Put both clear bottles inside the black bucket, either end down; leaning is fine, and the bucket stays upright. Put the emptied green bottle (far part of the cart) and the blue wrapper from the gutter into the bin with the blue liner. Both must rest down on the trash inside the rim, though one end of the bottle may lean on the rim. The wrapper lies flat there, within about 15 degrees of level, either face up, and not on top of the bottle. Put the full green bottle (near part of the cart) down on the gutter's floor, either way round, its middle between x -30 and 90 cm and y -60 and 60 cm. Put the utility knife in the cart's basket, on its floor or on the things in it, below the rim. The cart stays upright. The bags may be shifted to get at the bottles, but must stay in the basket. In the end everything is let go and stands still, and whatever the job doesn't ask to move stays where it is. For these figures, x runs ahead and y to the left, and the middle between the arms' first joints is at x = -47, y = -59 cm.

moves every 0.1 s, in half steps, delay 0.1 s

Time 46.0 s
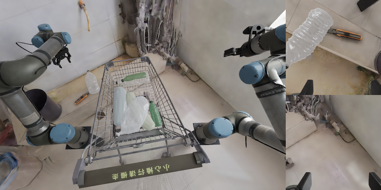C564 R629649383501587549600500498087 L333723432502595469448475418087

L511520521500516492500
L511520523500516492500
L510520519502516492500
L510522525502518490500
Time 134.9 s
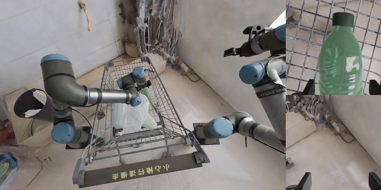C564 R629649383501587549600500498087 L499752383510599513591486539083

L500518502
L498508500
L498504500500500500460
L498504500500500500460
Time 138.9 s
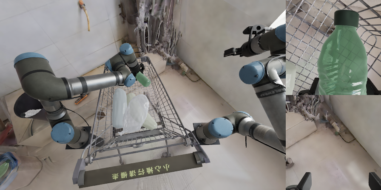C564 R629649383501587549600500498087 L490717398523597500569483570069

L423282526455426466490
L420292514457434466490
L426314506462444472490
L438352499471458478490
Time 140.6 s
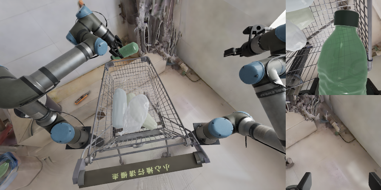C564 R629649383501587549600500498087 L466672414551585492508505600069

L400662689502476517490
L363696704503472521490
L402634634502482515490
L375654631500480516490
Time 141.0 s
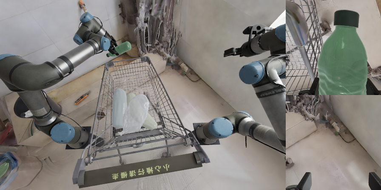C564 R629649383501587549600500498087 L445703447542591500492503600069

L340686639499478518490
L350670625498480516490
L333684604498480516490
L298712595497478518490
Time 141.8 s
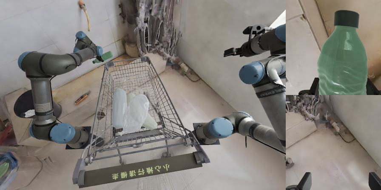C564 R629649383501587549600500498087 L382770480522598505467503594069

L307692496492482514490
L298702473492482514490
L315682471493484513490
L337664452493484513490
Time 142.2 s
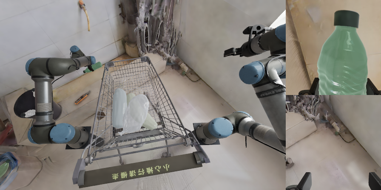C564 R629649383501587549600500498087 L346807476512599501455504589069

L342664439493484513490
L356648440493486511490
L385626435492490508490
L402608438494492507490
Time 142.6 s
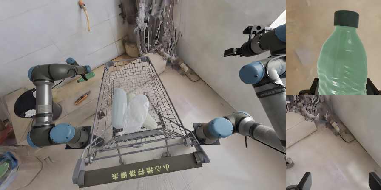C564 R629649383501587549600500498087 L325828468507600499449504586069

L384626423492488508490
L431580447497492505490
L471534478
L493510494
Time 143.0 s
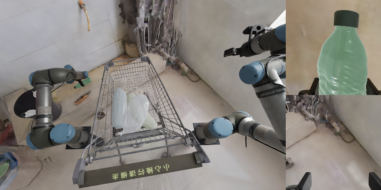C564 R629649383501587549600500498087 L310845458503600496444505583069

hold
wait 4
L500512498
L500524498
L500520500
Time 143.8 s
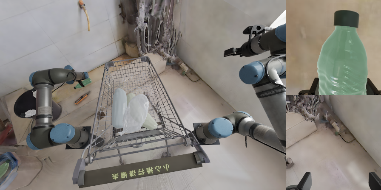C564 R629649383501587549600500498087 L310848456503600495444505583069

L499518504
L499522504498500500490
L500526502
L500522500
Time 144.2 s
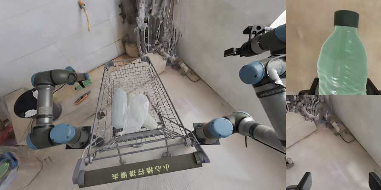C564 R629649383501587549600500498087 L309851457503600495444506583069

L500510500
L499504504
L499498504502500500515
L499498504502500500515
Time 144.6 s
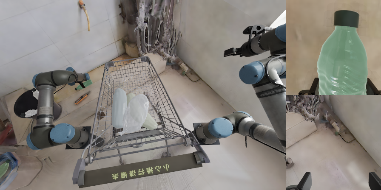C564 R629649383501587549600500498087 L309853457503600495444506583069

L500498502500500500515
L500498502500500500508
hold
hold
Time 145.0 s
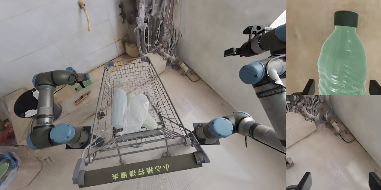C564 R629649383501587549600500498087 L309853457503600495444506583084

hold
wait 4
L500488500
L500476500
L500466500
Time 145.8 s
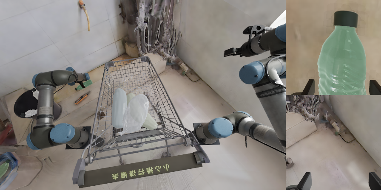C564 R629649383501587549600500498087 L309852457503600495444506583084

L500470502
L500470502
L500468502
L500466500
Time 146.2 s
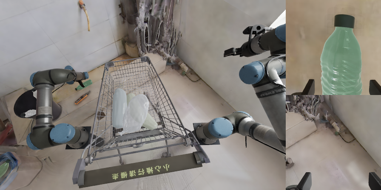C564 R629649383501587549600500498087 L309847457503600495444506583084

L500466500
L502466500
L502466500
L500470500
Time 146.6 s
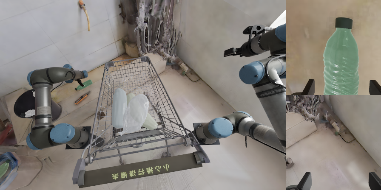C564 R629649383501587549600500498087 L309840457503600495444506583084

L500484502
L500494502
hold
hold
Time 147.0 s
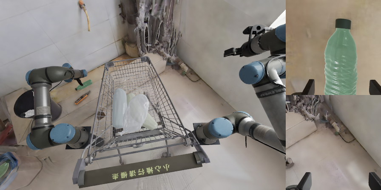C564 R629649383501587549600500498087 L309837457503600495444506583084

hold
L505492497
L513468491500498500500
L523434481502494500500
L535400470501490502500
L543378453503488503500
L549366436503488503500
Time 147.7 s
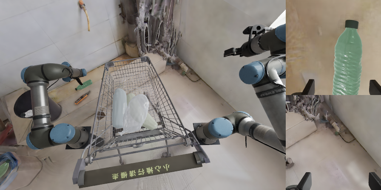C564 R629649383501587549600500498087 L314825452502600495441505581084

L550362424505488503500
L549370414503488503500
L546384409503488503500
L541402413501488502500
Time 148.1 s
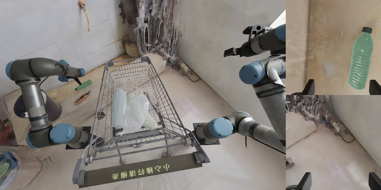C564 R629649383501587549600500498087 L323799436501600498434502575084

L531426429501492502500
L518454453502494500500
L509480480
L503494495
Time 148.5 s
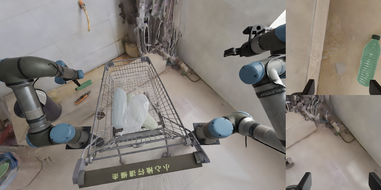C564 R629649383501587549600500498087 L327789426500600499431501572084

hold
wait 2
L511492488
L536474456
L567454410500498500500
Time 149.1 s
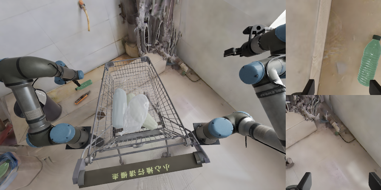C564 R629649383501587549600500498087 L329788424500600499431501572084

L585440369502496500500
L583440352502494500500
L568450363
L543468404
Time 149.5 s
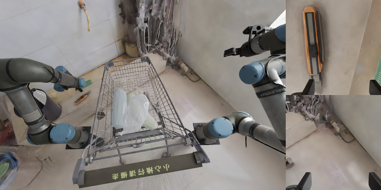C564 R629649383501587549600500498087 L344778399500600500429500570084

L520486456
L504496491
hold
hold
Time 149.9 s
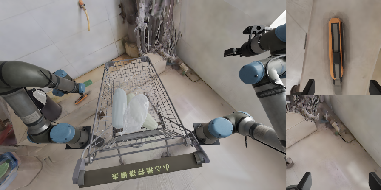C564 R629649383501587549600500498087 L346776393500600500429500570084

hold
L497512495500498500478
L496522491500498500478
L493532486500496500479
L495528486
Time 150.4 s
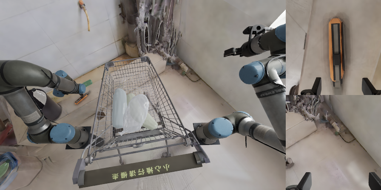C564 R629649383501587549600500498087 L346778393500600500428500570064

L493528486
L495528486
L493532486
L493534486
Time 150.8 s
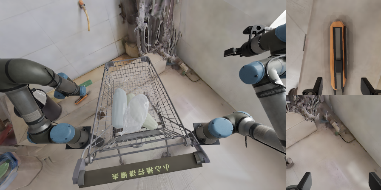C564 R629649383501587549600500498087 L345784390500600500428500569062

L493532486500498500500
L495534486
L497532489
L496534491
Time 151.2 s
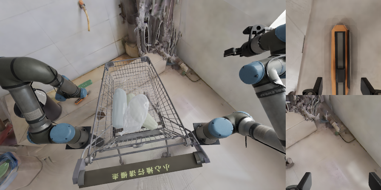C564 R629649383501587549600500498087 L344789389500600500427500568062

L498532493
L497532495
L499526498
L498516500
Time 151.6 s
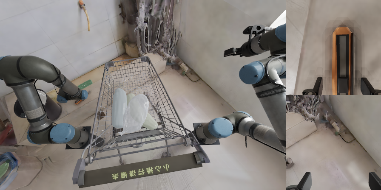C564 R629649383501587549600500498087 L343795388500600500427500568062

L500506500
L500502500500500500460
L500500500500500500460
L500500500500500500460
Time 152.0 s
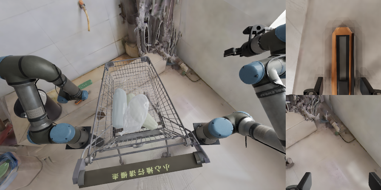C564 R629649383501587549600500498087 L343795388500600500427500568043

L500500498500500500460
L500500498500500500462
L500500498500500500462
L500500500500500500462
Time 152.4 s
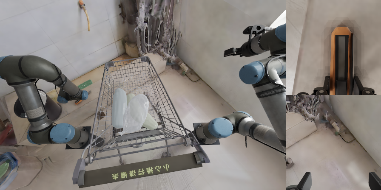C564 R629649383501587549600500498087 L343795388500600500427500568038

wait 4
L500488500
L500476500
L500476500
L500474500
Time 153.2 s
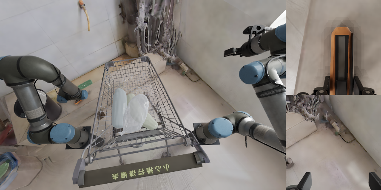C564 R629649383501587549600500498087 L343793388500600500427500568038

L500472500
L500464502
L500466502
L500466502
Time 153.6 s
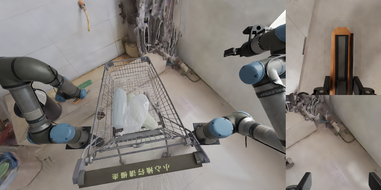C564 R629649383501587549600500498087 L343788387500600500427500568038

L500474502
L500486502
L500496502
hold
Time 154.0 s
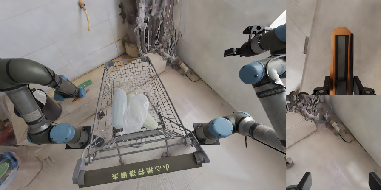C564 R629649383501587549600500498087 L343784388500600500427500568038

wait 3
L507490512
L529462547506504500490
L563420591512510501490
L605370630518518501490
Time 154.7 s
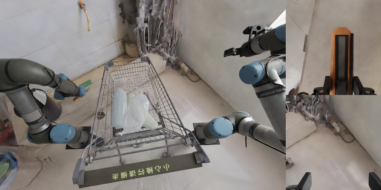C564 R629649383501587549600500498087 L346780392500600502428499569038

L645322649523522500490
L681276646528524497490
L628344589519516497490
L642318566520518495490
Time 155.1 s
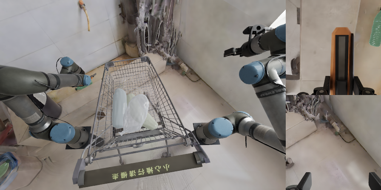C564 R629649383501587549600500498087 L376744419502598518439487578038

L667280541522520493490
L652296537520518493490
L644294502521518491490
L644274469519520488490
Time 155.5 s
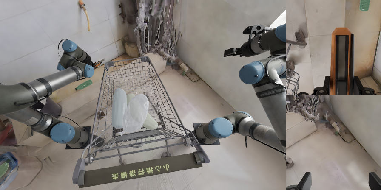C564 R629649383501587549600500498087 L398714424508596527446481582038

L631292472519518490490
L603310446515516489490
L586316429515516489490
L602268400519522484490
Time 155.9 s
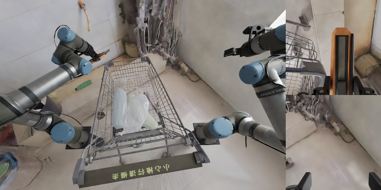C564 R629649383501587549600500498087 L419679417517592536454475585038

L564326413514516487490
L534392441506510491490
L515452473503504497490
L504488493
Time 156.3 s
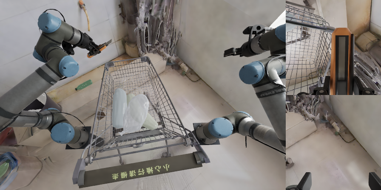C564 R629649383501587549600500498087 L430649403527587541460472587038

hold
hold
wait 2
L511514505498502501490
L540548514493506504490
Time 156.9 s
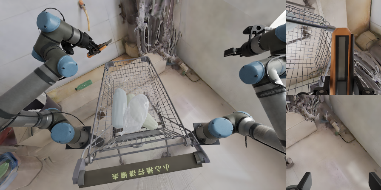C564 R629649383501587549600500498087 L431649403527587541460472587038

L578602526487510511490
L613656533481516518490
L633706528475520525490
L641742516471524526490
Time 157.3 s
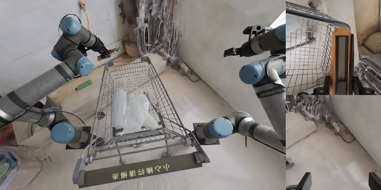C564 R629649383501587549600500498087 L448674408522593529470478593038

L635762496470526527490
L618770477470526527490
L595760460473524526490
L570728454476518523490
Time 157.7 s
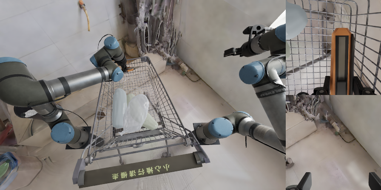C564 R629649383501587549600500498087 L468715406510599511486490599038

L546680456483514518490
L525616467488510514490
L510550486495506505490
L501516496
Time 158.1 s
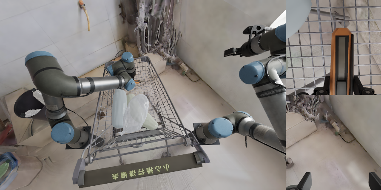C564 R629649383501587549600500498087 L476745399500600500495500600038

hold
hold
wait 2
L500512500
L502524500
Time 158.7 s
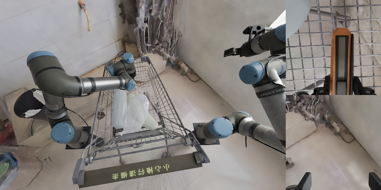C564 R629649383501587549600500498087 L476746399500600500495500600038

L500532498
L500532498
L499526498
L500522500
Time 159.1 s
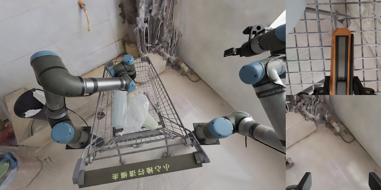C564 R629649383501587549600500498087 L476751399500600500495500600038

L500512498
L500506500
L500502498502498500519
L500500500502498500519
